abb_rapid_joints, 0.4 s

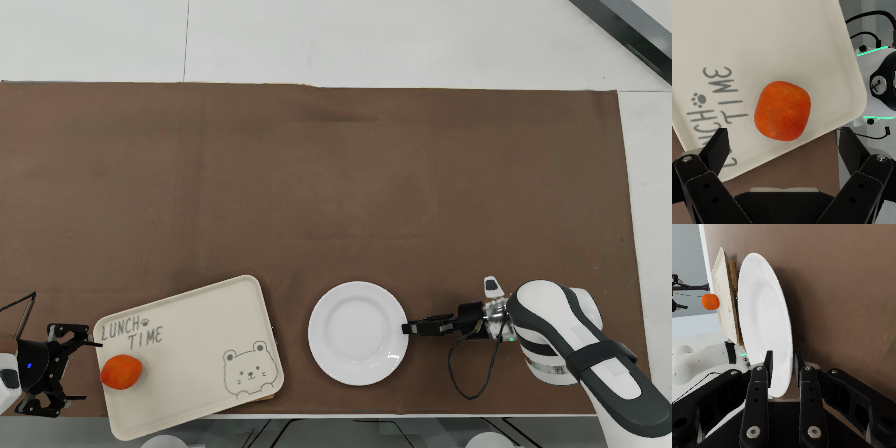R joints 13 -1 -9 -152 69 114 -55, 347 -179 46, -15 85 -50, 6 -50 -86, 27. L joints 3 -30 11 -149 -7 99 109, 280 450 137, -28 -29 -92, -96 8 27, 88. Camera 448 0 872, 16 -2 -99, 0 -100 2
T_ROB_R: MoveAbsJ [12.7,-1.1,-8.5,-151.8,68.9,114.2,-55.5], vmax, fine, tool0;
T_ROB_R: g_MoveTo 26.6;
T_ROB_L: MoveAbsJ [2.7,-29.8,11.1,-149.0,-6.6,99.0,109.4], vmax, fine, tool0;
T_ROB_L: g_MoveTo 87.8;

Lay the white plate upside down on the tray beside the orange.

T_ROB_R: MoveAbsJ [14.0,1.7,-7.1,-151.5,73.9,116.4,-59.1], vmax, fine, tool0;
T_ROB_R: g_MoveTo 26.4;
T_ROB_L: MoveAbsJ [3.1,-27.9,11.5,-144.7,-6.1,96.0,108.6], vmax, fine, tool0;
T_ROB_L: g_MoveTo 87.3;
